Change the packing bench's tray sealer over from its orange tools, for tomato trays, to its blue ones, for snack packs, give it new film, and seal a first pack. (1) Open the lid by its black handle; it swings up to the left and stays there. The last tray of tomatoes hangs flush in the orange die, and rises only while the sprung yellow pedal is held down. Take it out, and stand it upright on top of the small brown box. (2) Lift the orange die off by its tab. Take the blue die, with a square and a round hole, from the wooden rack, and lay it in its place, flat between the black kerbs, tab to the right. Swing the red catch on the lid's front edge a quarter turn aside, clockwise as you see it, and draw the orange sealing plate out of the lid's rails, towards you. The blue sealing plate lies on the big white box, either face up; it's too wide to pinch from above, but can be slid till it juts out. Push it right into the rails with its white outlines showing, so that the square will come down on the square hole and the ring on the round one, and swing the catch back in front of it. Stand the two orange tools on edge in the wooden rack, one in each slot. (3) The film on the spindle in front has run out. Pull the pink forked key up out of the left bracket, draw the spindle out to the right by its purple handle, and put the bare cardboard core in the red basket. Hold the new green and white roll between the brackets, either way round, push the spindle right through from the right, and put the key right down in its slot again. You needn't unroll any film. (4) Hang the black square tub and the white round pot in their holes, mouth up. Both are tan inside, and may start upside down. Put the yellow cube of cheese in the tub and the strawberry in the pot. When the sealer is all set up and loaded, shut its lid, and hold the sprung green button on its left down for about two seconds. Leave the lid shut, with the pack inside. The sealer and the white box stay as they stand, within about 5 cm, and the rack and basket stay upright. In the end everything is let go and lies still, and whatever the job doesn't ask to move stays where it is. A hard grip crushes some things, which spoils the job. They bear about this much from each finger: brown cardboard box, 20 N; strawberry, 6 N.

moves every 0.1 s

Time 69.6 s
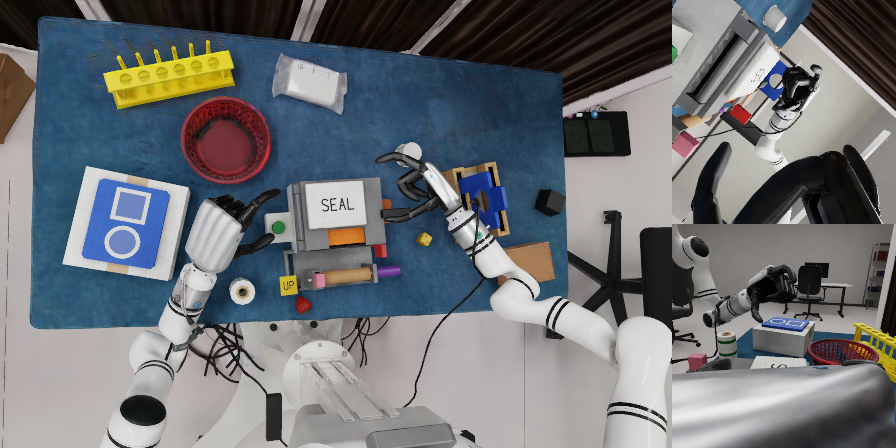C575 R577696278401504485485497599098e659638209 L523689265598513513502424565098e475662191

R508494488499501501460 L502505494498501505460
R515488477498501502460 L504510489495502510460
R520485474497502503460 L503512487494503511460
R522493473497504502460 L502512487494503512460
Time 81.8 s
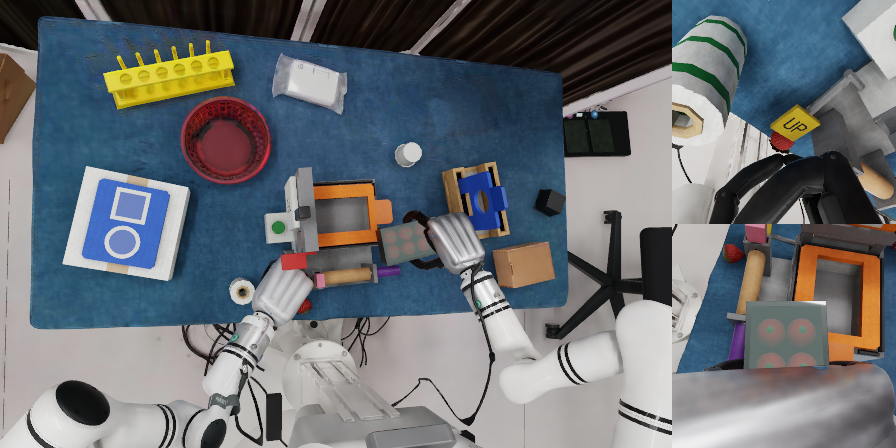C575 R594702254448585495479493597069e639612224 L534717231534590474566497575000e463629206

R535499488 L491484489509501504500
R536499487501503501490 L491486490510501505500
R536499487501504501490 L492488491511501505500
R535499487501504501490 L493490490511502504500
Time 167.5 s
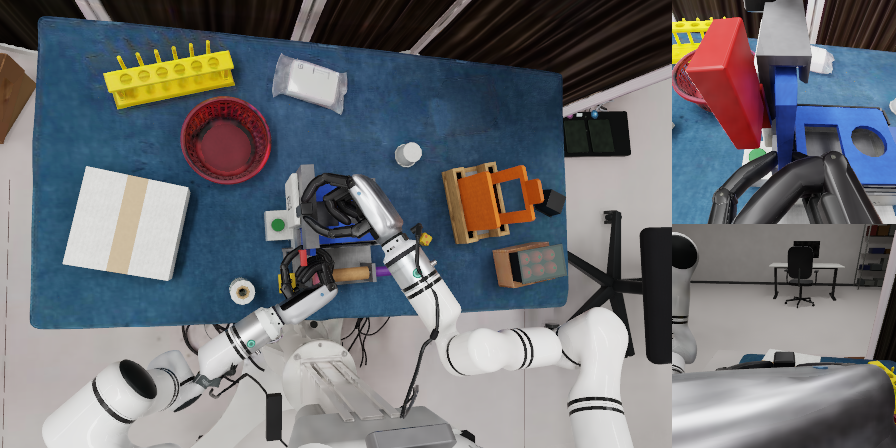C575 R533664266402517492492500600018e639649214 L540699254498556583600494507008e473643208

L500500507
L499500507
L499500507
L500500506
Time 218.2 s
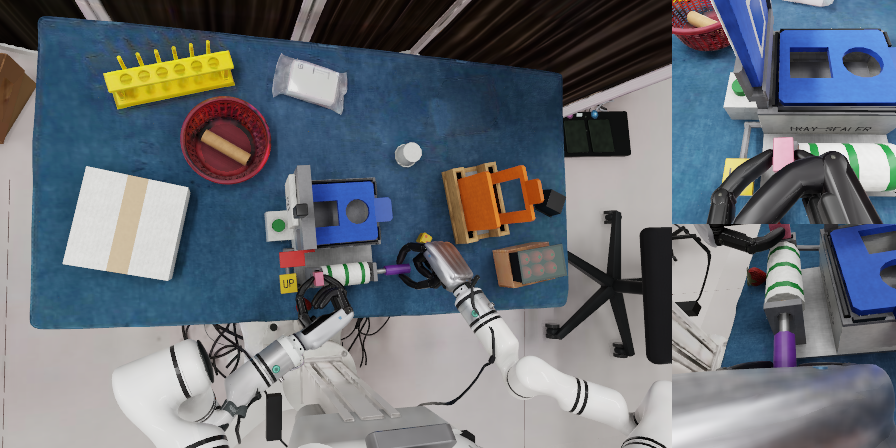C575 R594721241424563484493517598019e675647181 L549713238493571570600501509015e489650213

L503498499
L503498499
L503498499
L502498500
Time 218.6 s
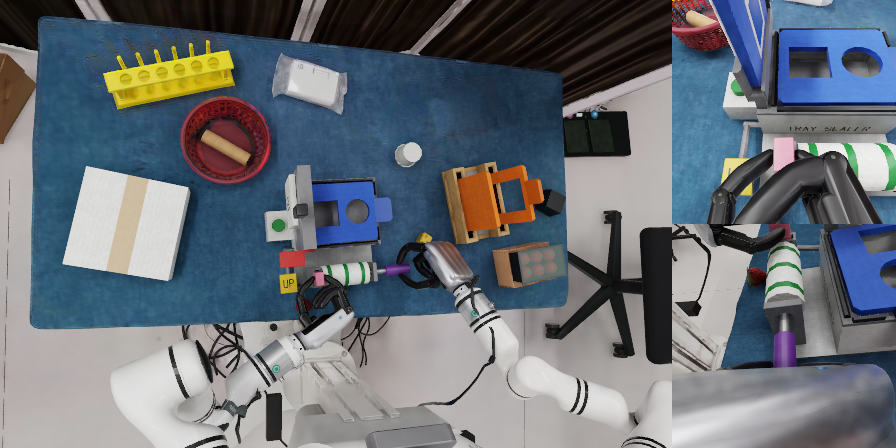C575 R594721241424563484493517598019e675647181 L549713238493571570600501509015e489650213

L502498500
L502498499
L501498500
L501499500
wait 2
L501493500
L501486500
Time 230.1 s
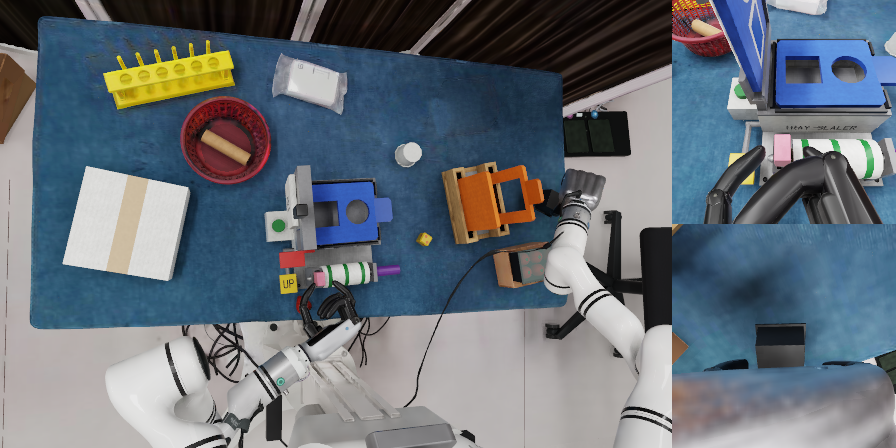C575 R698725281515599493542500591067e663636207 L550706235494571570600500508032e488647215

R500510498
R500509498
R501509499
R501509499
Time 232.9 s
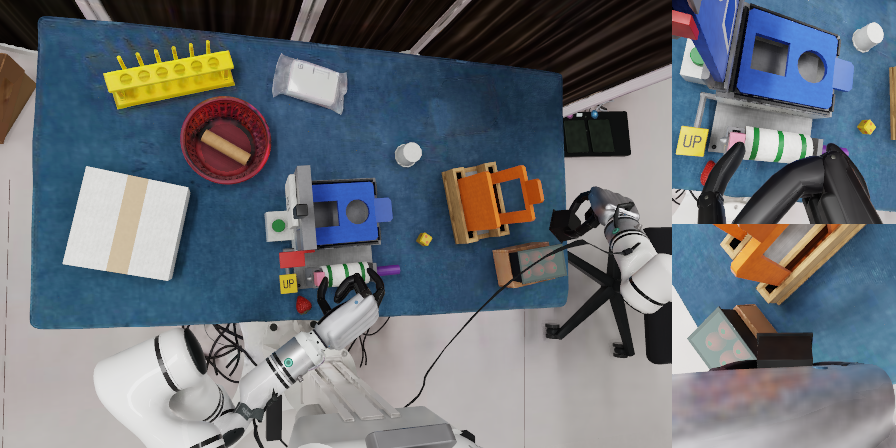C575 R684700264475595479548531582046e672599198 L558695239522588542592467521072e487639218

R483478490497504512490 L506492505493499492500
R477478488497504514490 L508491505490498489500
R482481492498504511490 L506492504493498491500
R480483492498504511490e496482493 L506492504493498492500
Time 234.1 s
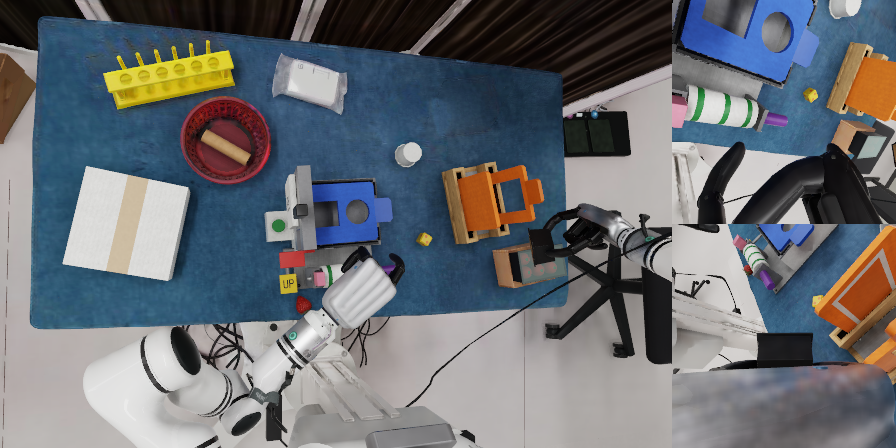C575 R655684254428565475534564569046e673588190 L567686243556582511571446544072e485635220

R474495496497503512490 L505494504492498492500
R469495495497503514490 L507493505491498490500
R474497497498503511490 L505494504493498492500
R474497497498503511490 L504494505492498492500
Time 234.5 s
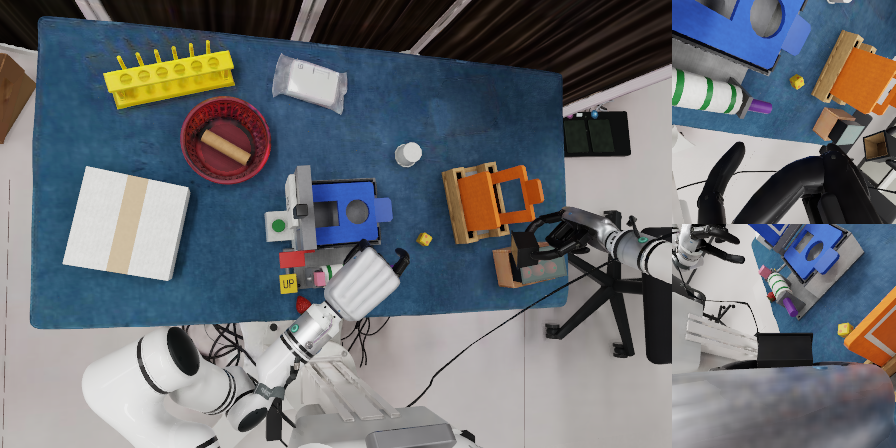C575 R644683252417551476525571565046e674590190 L569684245565576503563443552072e485634219

R468496496497504514490 L506493505490498489500
R473497496497503512490e507514499 L505494504492498491500
R474498496497503512490e507516500 L505495504492498492500
R468497497496503515490 L507494504489498489500
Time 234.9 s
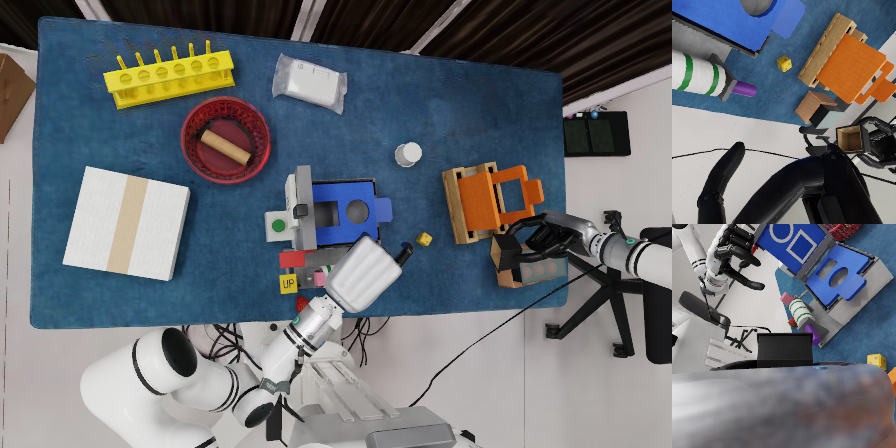C575 R634681251410537478516577562046e676594189 L571682246574567496555442560072e484634219

R474497497497503512490 L505495504492498492500
R475497498497503512490 L504495504492498492500
R469497497496504515490 L507493504489498488500
R475498498497502512490 L505495503492498492500
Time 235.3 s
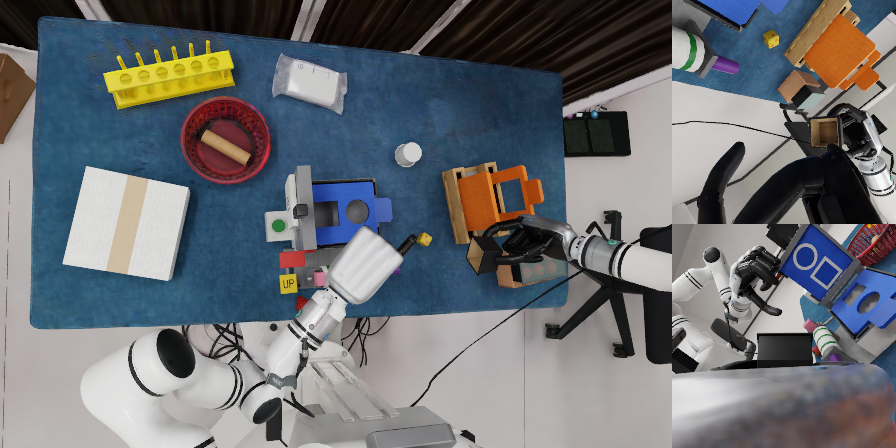C575 R622680250403517481503582557046e678600190 L574679248584554490545444570072e484634219

R476498499497503512490 L505496504492498492500
R470496499496504516490 L507493504489498488500
R478498498497503511490 L504496503493498492500
R481499500497503510490 L503497503493498493500
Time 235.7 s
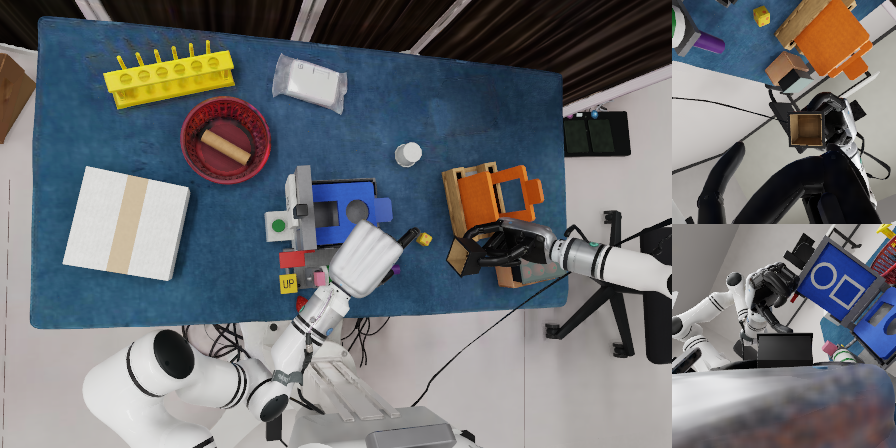C575 R611679249401498485490584554046e679607191 L576676249590541486536448578072e484636218

R479498501497503511490e503523500 L504496503491498492500
R478498499496503512490e502525499 L505495504492498492500
R487498499498501507490 L503497501495499495500
R490499500498501505490 L502498501496499496500
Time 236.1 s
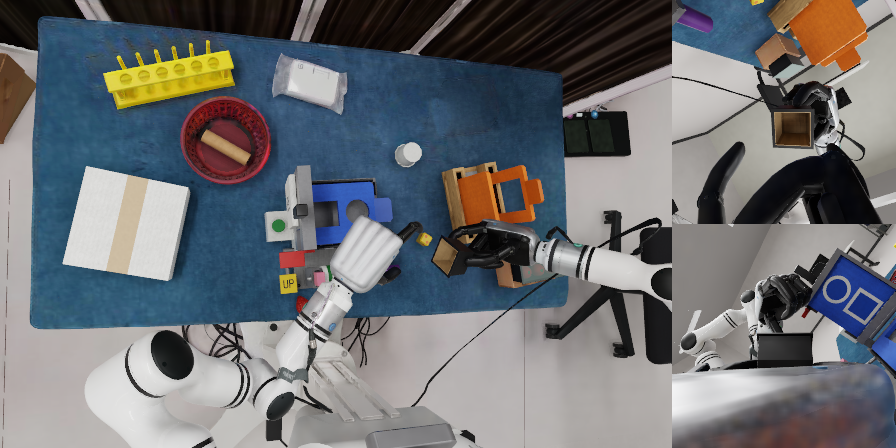C575 R605678249402485488481584551046e679614191 L578674250594531485529452583072e483636218

R490498501499502506490 L502498502496499496500
R489498500499502506490 L503498502496499496500
R491499499499501505490 L502499501496499496500
R492499500498501504490 L501499501497499497500
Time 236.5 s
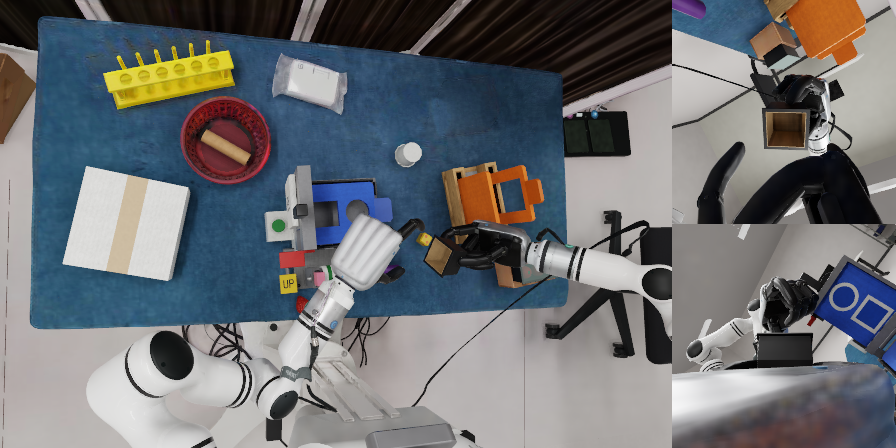C575 R601678249403478491476584550046e679618191 L579674251595525484526455585072e483637218

R493499500498501504490 L501499501497500497500
R493499500499501504490 L502499501497500497500
R493499500499501504490 L501499502498499498500
R495499500 L500499502
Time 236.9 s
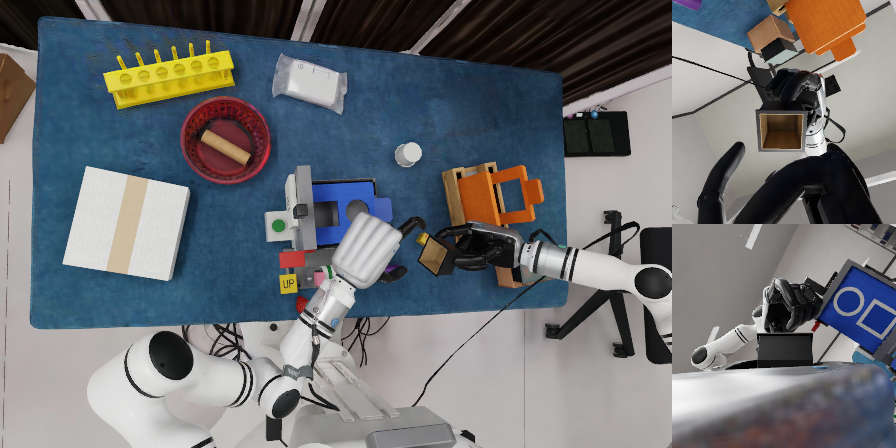C575 R598678249404473492473583548046e679620191 L579673251596522484524457587072e484637218

R498499500
hold
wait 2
L509502498500499499500
L517504496
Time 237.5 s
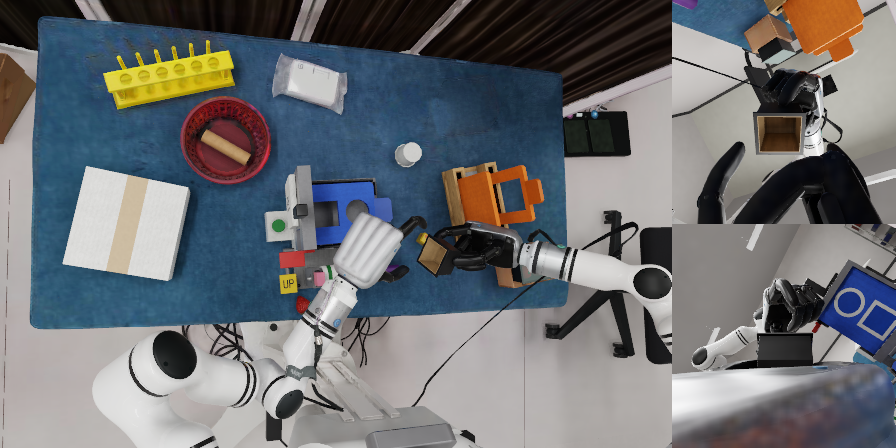C575 R598678249404473492473583548046e679620191 L580673251597521485523457587072e484638218

L520505494500500498500
L515503496
L512502497
L510501498
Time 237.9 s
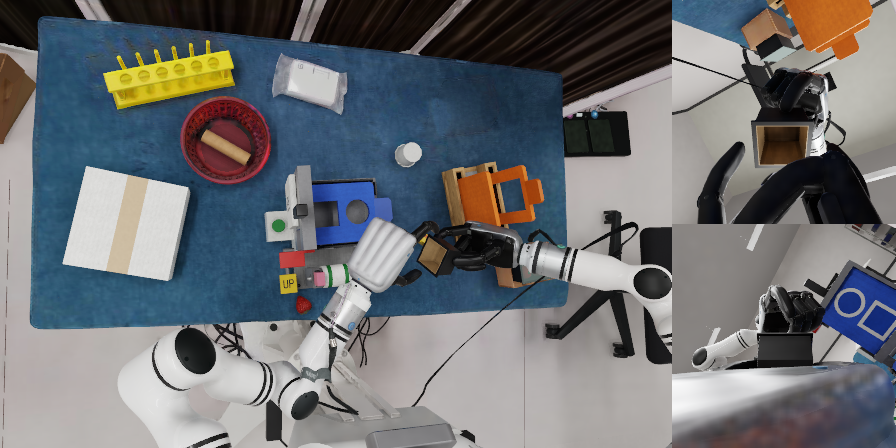C575 R598678249404473492473583548046e679620191 L587675250597519485522457587072e490644217

L508502498
L507501499
L507501499
L508501499
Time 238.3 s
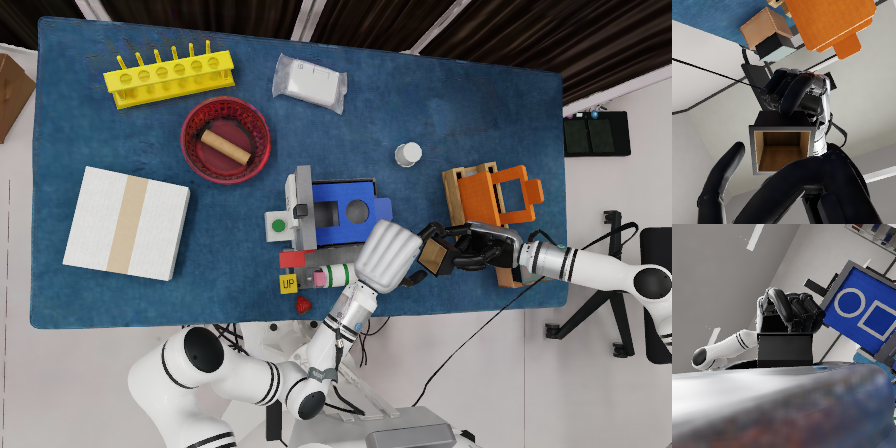C575 R598678249404473493473583548046e679620191 L589675249597519485522457587072e492645217

L508502499
L505500499
L502500499500500501460
L501500500500500501460
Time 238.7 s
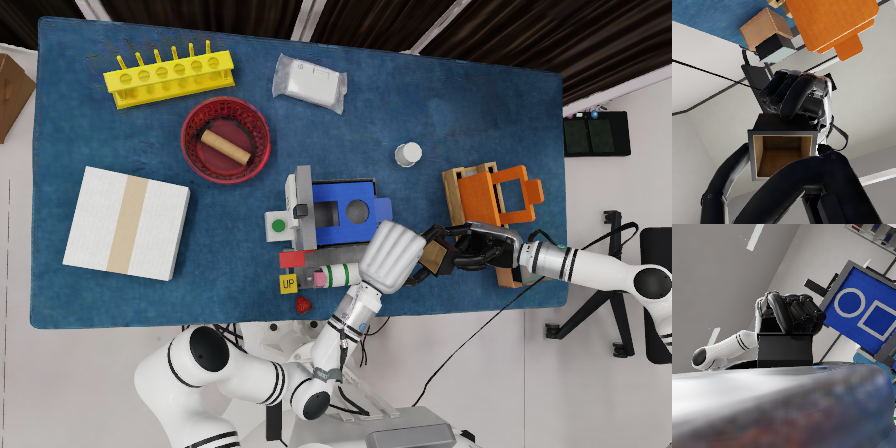C575 R598677249404473493473583548046e679620191 L591676249597520485522457587053e494646217

L500499500501500500471
L500499500501500500478
L500499500501500500479
L500499501501500500479
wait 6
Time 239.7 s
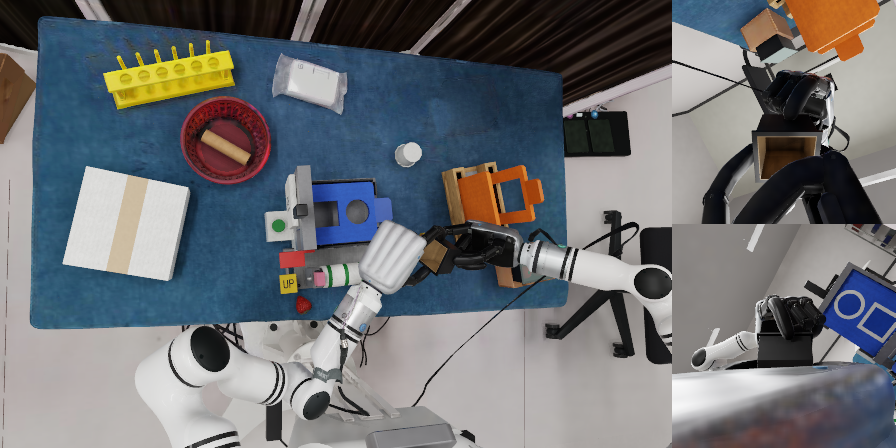C575 R598677250404473493473583549046e679620191 L591676249597520485522456587050e494646217

hold
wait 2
R499501499500500500527
R499501499500500500527
R500501499500500500518
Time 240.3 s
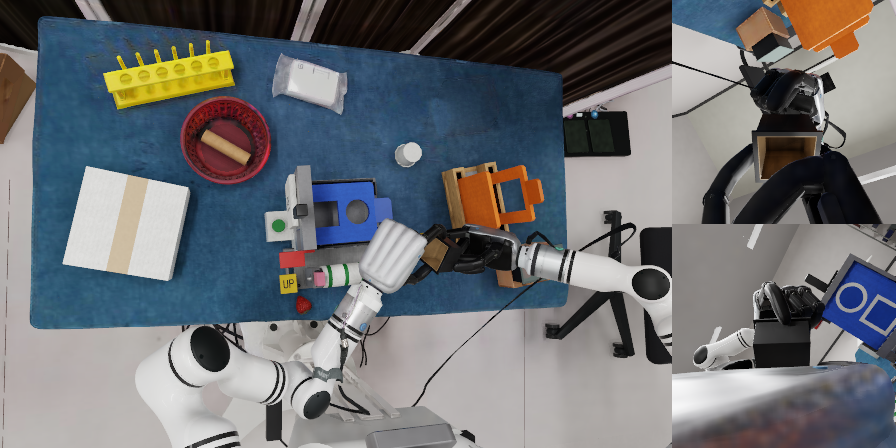C575 R597678248404473492472584547059e679620191 L591675250597519486521455587050e494646217

R501498506501502500506 L501504497
R501498506 L501503498
R501498504 L501502498
R500499502 L500501498
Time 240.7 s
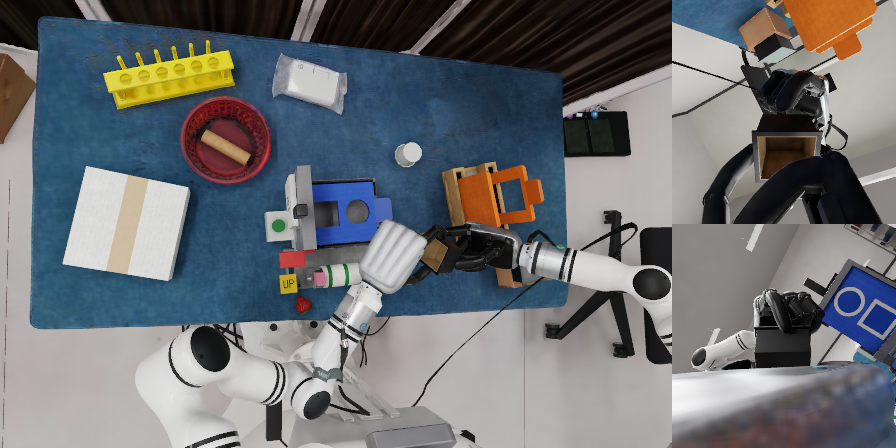C575 R598678249404473493473583548061e679621191 L591676249597520485522456587050e494646217

R514503502
R529507503
R532510504
R525505500502502493489 L491507509497496506490
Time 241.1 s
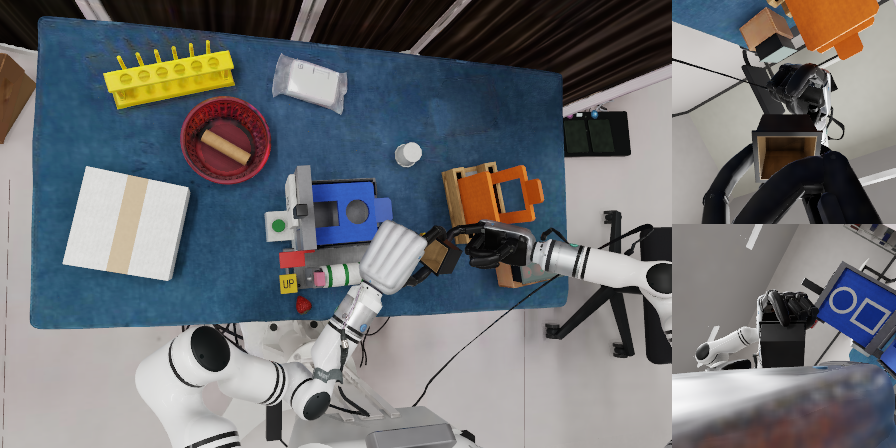C575 R607680250403475493475583549061e680621189 L590676249597522486522457588050e494645218

R520500497505503486489 L483514517495493513490
R521498495507503481495 L480515521494492515490
R521500494507503480500 L481514520494492515490
R521503494506502480500e500462487 L481514519494492515490
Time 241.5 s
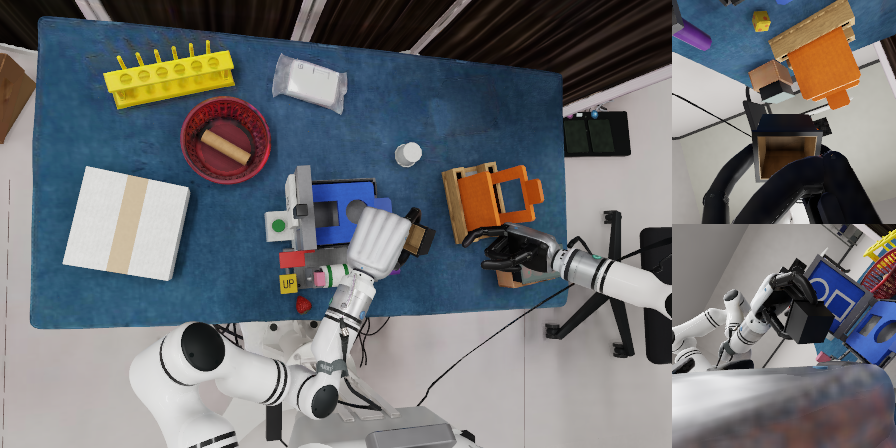C575 R614680249400496496495583556056e682608184 L583682256592539493521467592050e492640220

R521505495506501480500e496465491 L481514518494492515490
R520506496506499480500 L481513517494493516490
R520507497506499479500 L482512517494493516490
R519510497505498479500 L483511516495493515490
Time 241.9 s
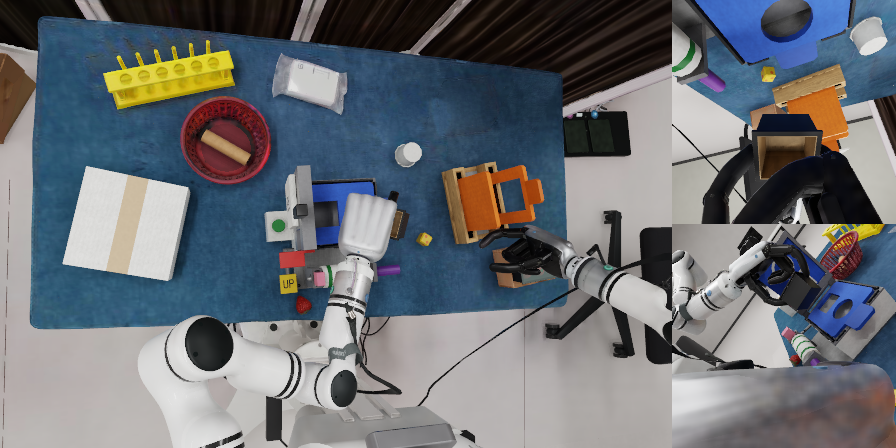C575 R624683248404528500522575562056e678592183 L574689264579562498516481597050e496633223

R519511496505497479500 L484512515495493516490
R518512497504497480500 L484512513495493516490
R518513497504496479500 L485510513495493516490
R518515497503495479500 L484511511495493516490
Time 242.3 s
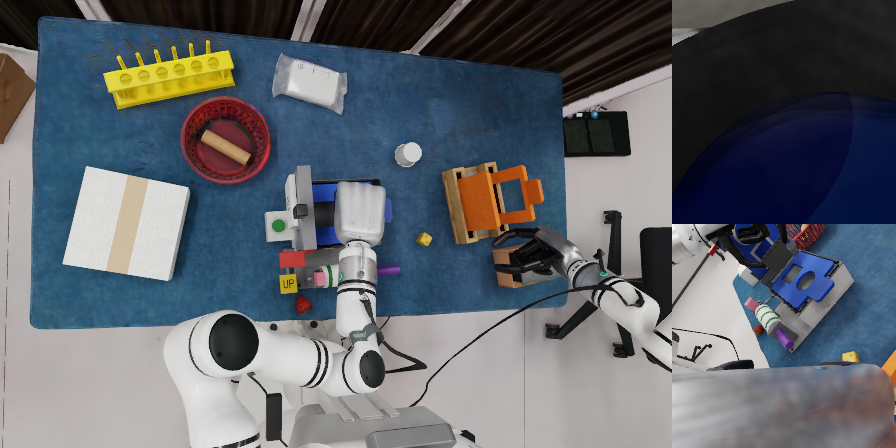C575 R631688248416554501540562567056e672585188 L567695269561579500510492599050e503628226

R517516497503495479500 L485511510496493516490
R516517497503497480500 L485513506496493516490
R516517497503496480500 L486514503496493516490
R516518497503496480500 L486515500497492516490e533500498
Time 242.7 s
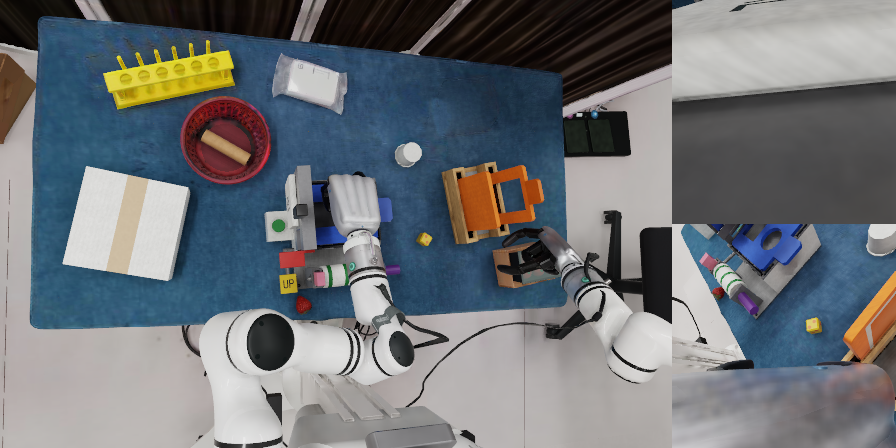C575 R638693248432573501552547572056e671589194 L561699272543590501503498600050e511626226

R515518497504496480500 L486515497498492517490e535503496
R514518496504496480500 L485516493498493517490
R513518496504496481500 L486516491499493516490
R506512497502497489500 L492511493499496510490
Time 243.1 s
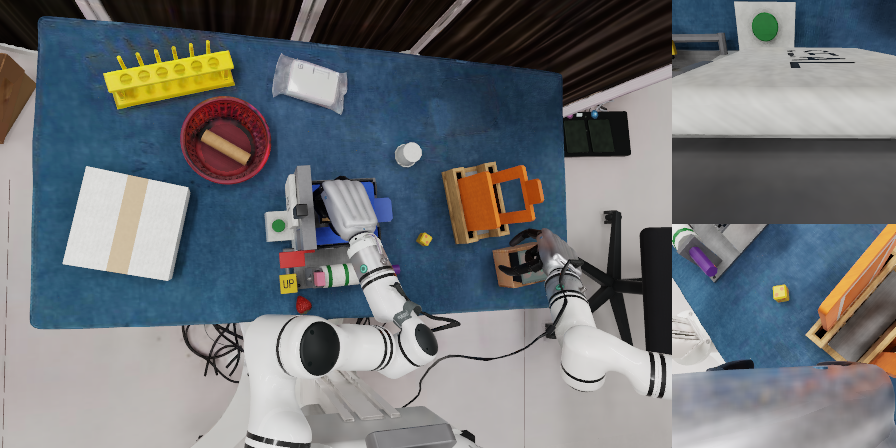C575 R645699248455589504559526577056e666600206 L554705270521598502492500600050e524629224

R504512496502497491500 L499505496500499503490
R507512497504497489500
R505514495504496489500
R502509496502497494500
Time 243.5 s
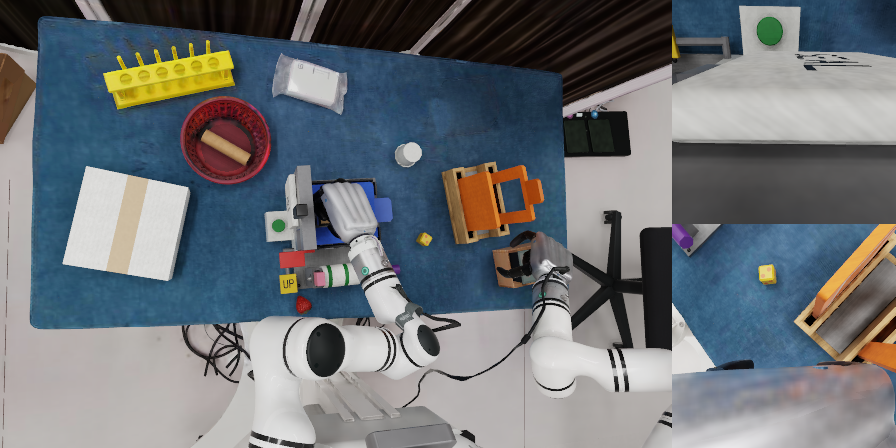C575 R647704246468594507558513580056e662611212 L554706269518598502491500600050e526630223

R500508496502498496500
R501507498504498495500
R500508496503497495500 Le504495500
R501507496503497496500 Le504494500
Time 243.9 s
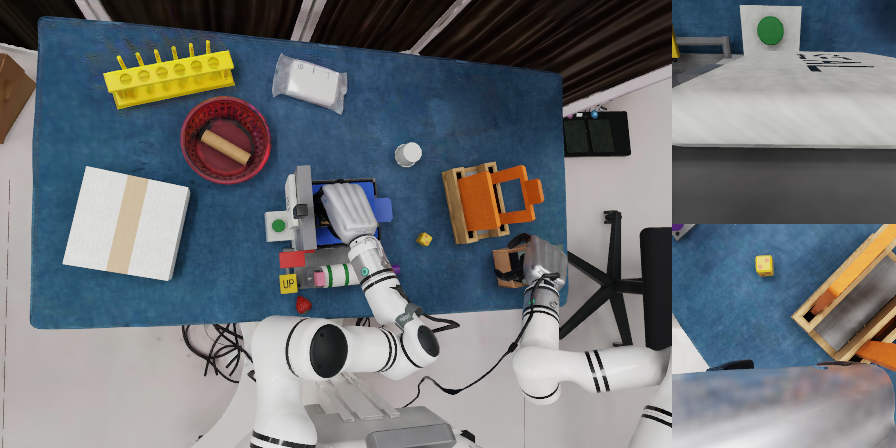C575 R647707246474596511556506583056e659618214 L554707269518598502491499600050e527630223

R501507497503497496500
R502508496503497496500
R501506497502498497500
R501503497
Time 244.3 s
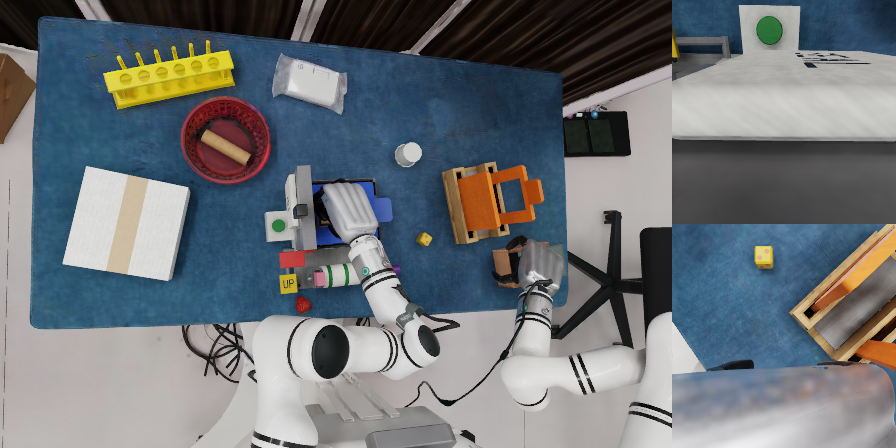C575 R648709245478597513553501585056e657624215 L554706269518598502491499600050e527629223

hold
hold
hold
hold
L500505499
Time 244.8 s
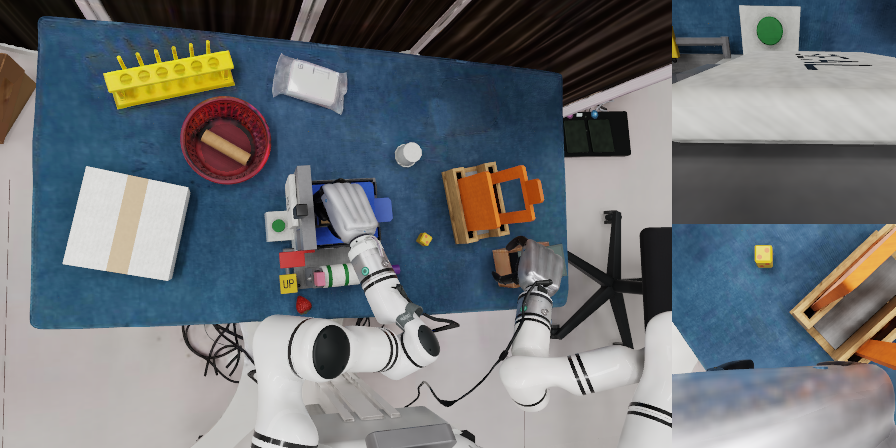C575 R648709244478597513553500585056e657624215 L554706269518598502491499600050e527629223

L500511498499500501490
L500509498
L500509498
L500509499
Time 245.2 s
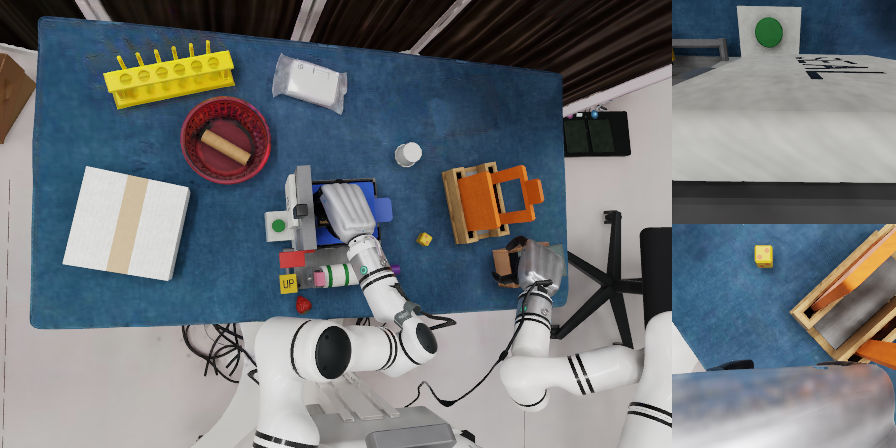C575 R648709244478597514553500585056e657624215 L554709269517598502491500600050e528630222

L500510498
L500506499
L500506499
L500507499
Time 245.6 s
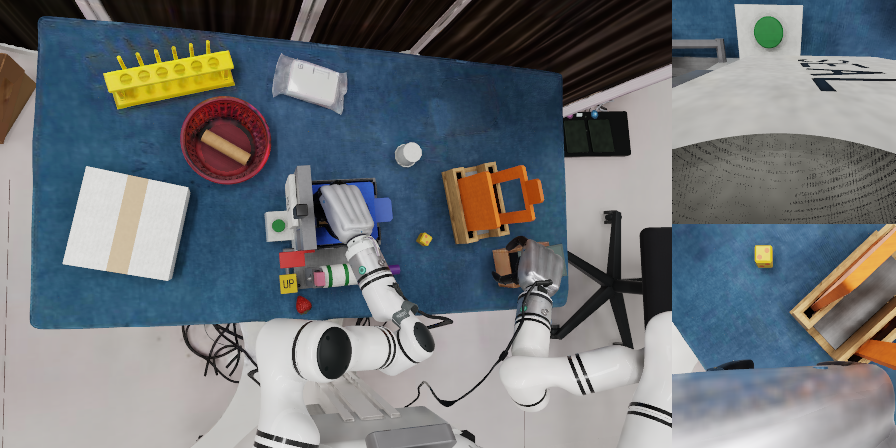C575 R648709244478597514553500585056e657624215 L554712269517598502491500600050e529632222

L500509499e505500498
L499508499e505499498
L500505499
L500502499
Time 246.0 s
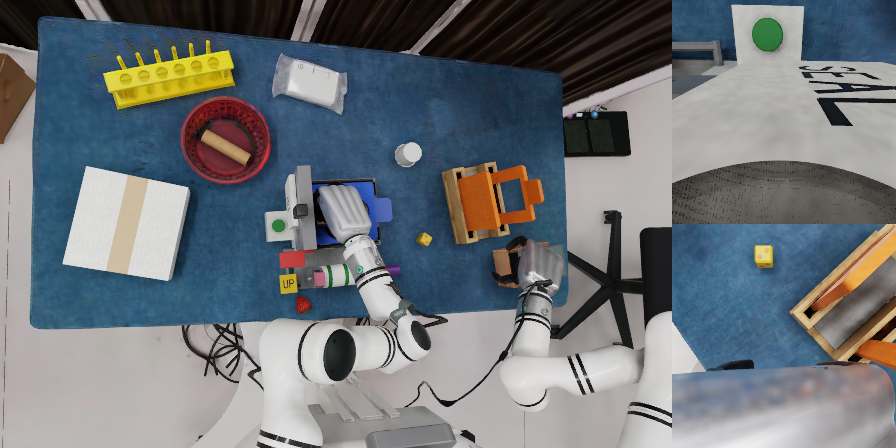C575 R648709244478597514553500585056e657624215 L554714269517598502490500600050e530632221

L501501498
L501501498
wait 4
L500500500500500500518
L500500500500500500518
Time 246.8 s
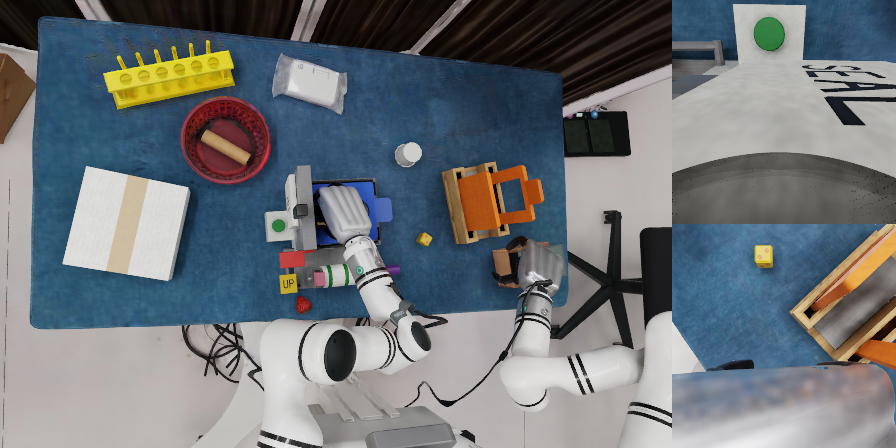C575 R648709244478597514553500585056e657624215 L554715269517598502491500600052e530632221

L500500500500500500512
L500500500500500500505
hold
hold
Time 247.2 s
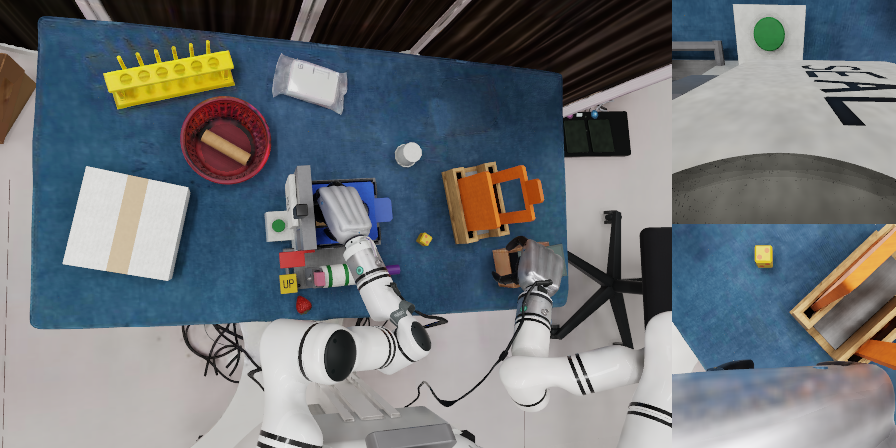C575 R648709244478597514553500585056e657624215 L554715269517598502491500600056e530632221

hold
R493486518501500500520 L504477501500502498500
R487472535502500500520 L507454502499503496500
R483463548505500500512 L515443510499506491500
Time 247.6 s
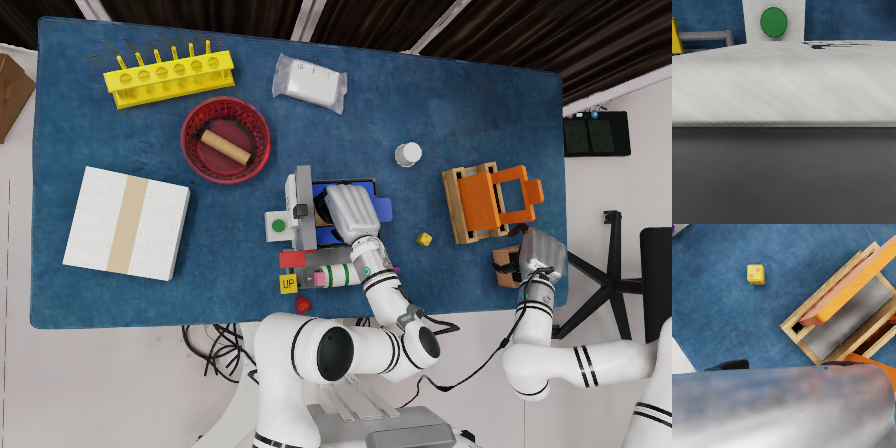C575 R645703253479597514553499585066e655618217 L557704269522598499495502600056e526624224

R483464547504501500505 L522446511498509487500
R483471541504501501500 L521456506497510487518
R483477536504501503500 L516462503498509489518
R485483531503501502500 L514466500498508491511
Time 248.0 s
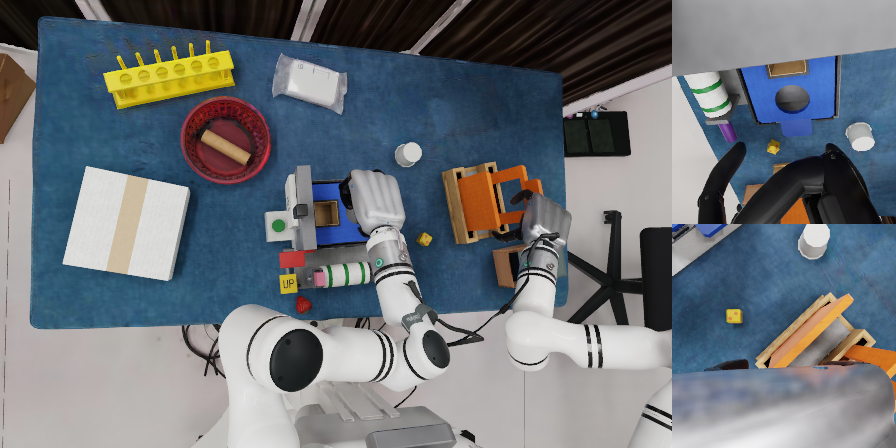C575 R639693266478596518554497584067e652610219 L564689270535593492508506600070e516612227

R490488521 L508478501500505494505
R488493520502501503500 L508478499500505495500
R483496525502501505500 L510473494499508494500
R478494531503501506500 L513464495500509492500
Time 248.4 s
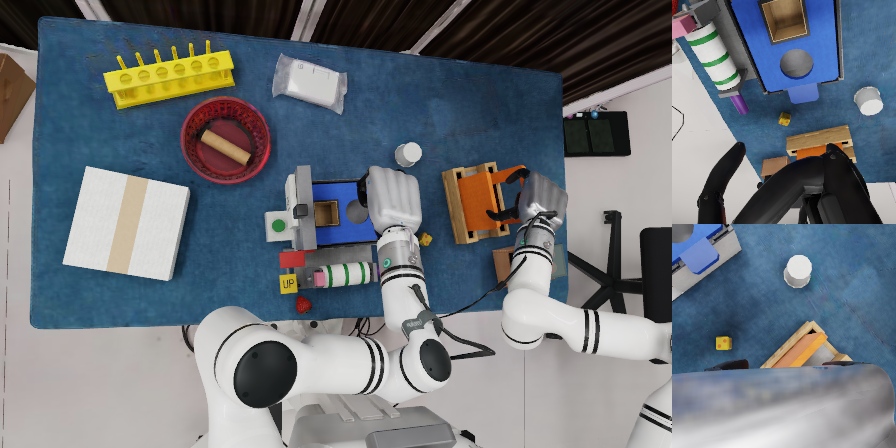C575 R634690276475594522555496583067e648608220 L570678268542590487519506598071e509605226

R485497520502501504500 L506477497500505495500
R484501519502501504500 L506477496501506495500
R480505523502501505500e485505506 L508472492500508494500
R475505528503501507500 L510465493501509492500
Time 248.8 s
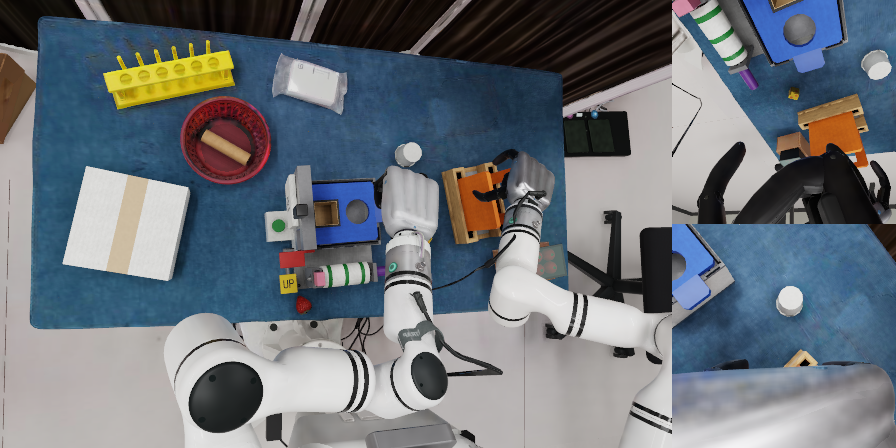C575 R626690287468591526557497582067e643611222 L574666265549585482531503595071e501599225

R484503518502501505500 L506477496501505495500
R484509516502500504500 L504478495501505495500
R481516520502499504500 L506472491501508493500
R477521522501498505500 L507464491502509491500
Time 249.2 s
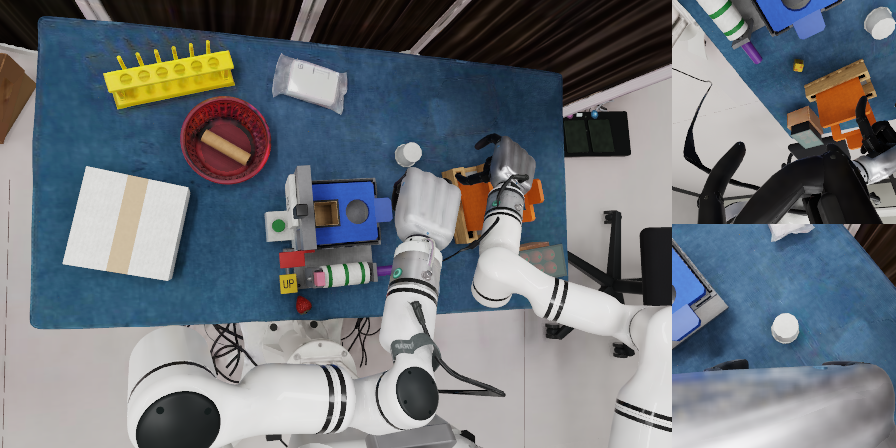C575 R619694294462588528557498582067e638615224 L577655262555581477540498591071e493595222

R486514514501499503500 L503477495502505494500
R488517511501498502500 L502477494502505494500
R486525512500497501500 L503471490502506492500
R484530512499496501500 L504466491503507491500
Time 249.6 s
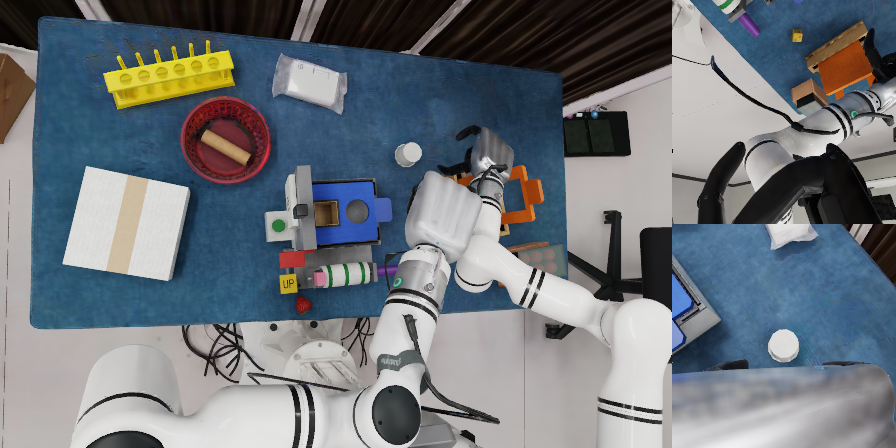C575 R613703300459587528555499584067e634622225 L579644258561575475548491587071e486592218

R489520508 L502478494502505494500
R492517506500498501500 L499491499501502498500
R493516506500498500500 L499499500
R493517505500497500500
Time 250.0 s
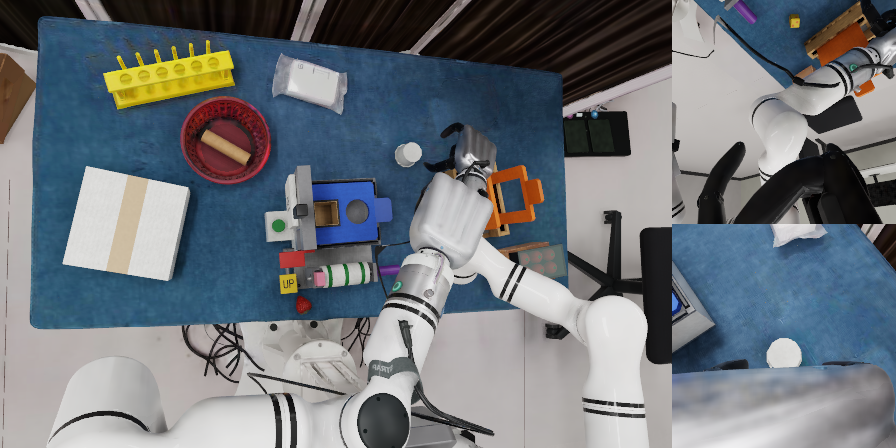C575 R610710302457587526552500585067e630628224 L580640257562574474550488586071e482591216

R494513504
R496510503
R497508502499499501500
R496506503
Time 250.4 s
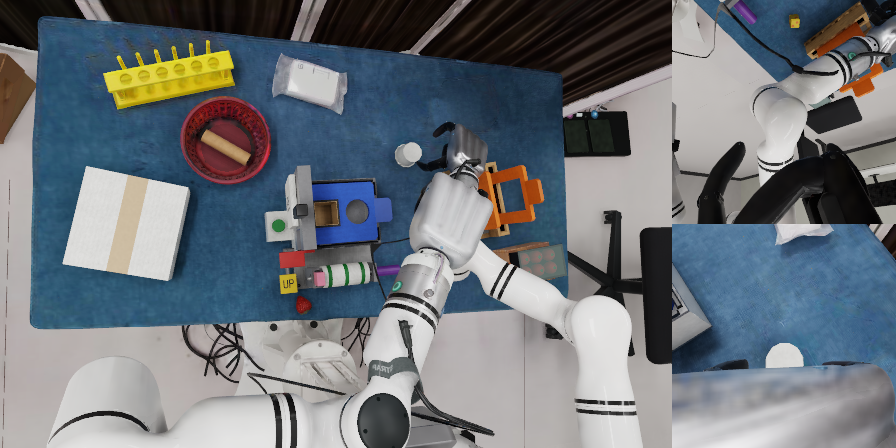C575 R608714304456586525550500586067e628631224 L580640257562574474550488586071e482591216

R498506503
R497507502500499500500
R497506502
R498505502
